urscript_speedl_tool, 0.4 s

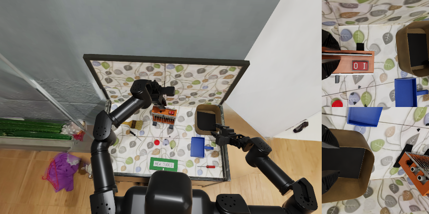R 341 1133 402, -44 69 57, 5 -61 79, 39. L 19 1052 526, 34 94 -7, -20 0 -98, 15. Camera 1262, 0 90 44, 100 0 0

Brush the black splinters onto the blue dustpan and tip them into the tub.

speedl(in_tool([0.014, -0.153, -0.049, 0.87, -0.14, 0.55]), a=5) # right
rq_move(146) # right
speedl(in_tool([-0.134, 0.048, -0.061, 0.00, -0.01, 0.00]), a=5) # left
rq_move(137) # left
